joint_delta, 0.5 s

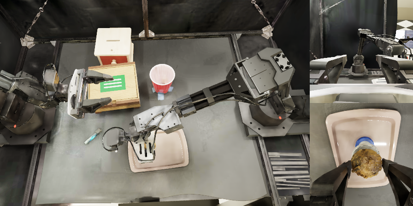R joints 14 31 -14 1 73 11, -132 0 81, 0 -1 -100, 100 7 0, 50. L joints -6 -13 69 -4 -74 3, -15 99 287, -2 -95 32, -100 3 1, 62. Camera -319 -28 818, 43 0 -90, -3 -100 -1

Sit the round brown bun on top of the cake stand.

R500499497500504500512 L500500500500500500501
